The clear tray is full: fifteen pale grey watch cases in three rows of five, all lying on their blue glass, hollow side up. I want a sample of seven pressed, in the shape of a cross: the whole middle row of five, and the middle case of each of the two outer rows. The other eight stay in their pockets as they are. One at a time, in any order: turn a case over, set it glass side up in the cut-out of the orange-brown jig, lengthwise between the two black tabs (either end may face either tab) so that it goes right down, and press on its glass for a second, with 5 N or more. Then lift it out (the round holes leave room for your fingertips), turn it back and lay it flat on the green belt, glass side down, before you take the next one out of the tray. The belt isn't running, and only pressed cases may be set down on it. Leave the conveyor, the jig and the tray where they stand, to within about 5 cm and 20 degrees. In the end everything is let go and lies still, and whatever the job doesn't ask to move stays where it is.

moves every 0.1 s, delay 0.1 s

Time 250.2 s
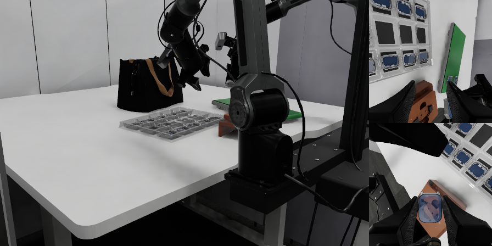C516 R535540500467582453480543588036 L513541505536569562551429549046

R522509476529454512500 L498501501
R520514477528454512500 L498501501
R519518477527453512500
R513526484521463510500
R509532490515472508500
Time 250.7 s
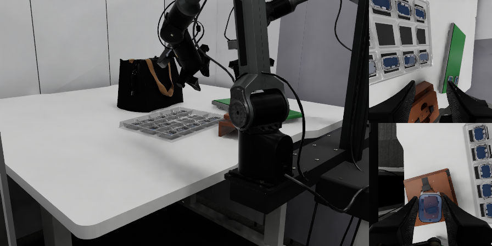C516 R544546489480592467425508566036 L512542505536569563552430548046

R503528497509485505500
R500524500505492503500
R499516501503497502500
R500509501502498501500
R500505501
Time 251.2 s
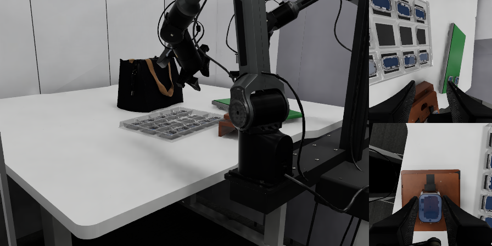C516 R545554488479593470418500557036 L512542505536569563552430548046

R500503500
R500503500
R500503500
R500503500
R500502500
hold
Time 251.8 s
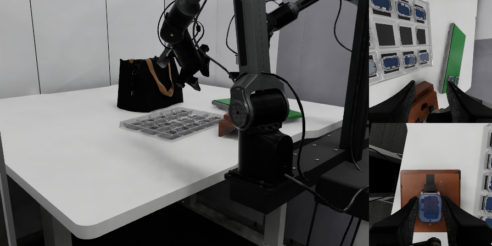C516 R545554488479593470417500556036 L512542505536569563552430548046

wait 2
R501506500502499500500
R501511500503498499500
R500514500
R500514501
R500511501
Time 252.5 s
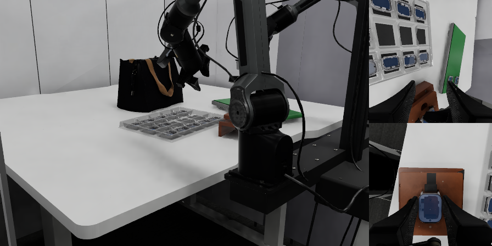C516 R545559488481594473416499554036 L512542505536569563552430548046

R500507500
R499503500
hold
hold
hold
R499500499499501501514
